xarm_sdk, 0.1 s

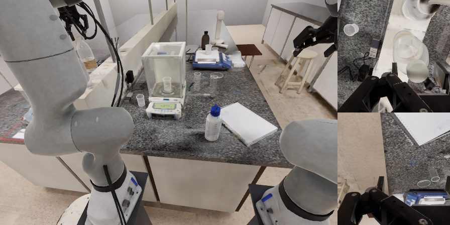R 353 -357 404, 49 1 -87, 3 100 3, 88. L 509 596 447, 0 1 -100, -27 96 1, 55. Camera -234 18 629, 75 16 -65, 15 -99 -7
right.set_servo_cartesian([352.6, -357.3, 403.6, 178.2, 29.1, 177.6])
right.set_gripper_position(850)
left.set_servo_cartesian([509.4, 595.8, 447.2, 179.5, -0.1, -164.6])
left.set_gripper_position(535)

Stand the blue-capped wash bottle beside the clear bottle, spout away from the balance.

left.set_servo_cartesian([508.3, 594.9, 470.1, 179.9, -0.1, -164.6])
left.set_gripper_position(644)
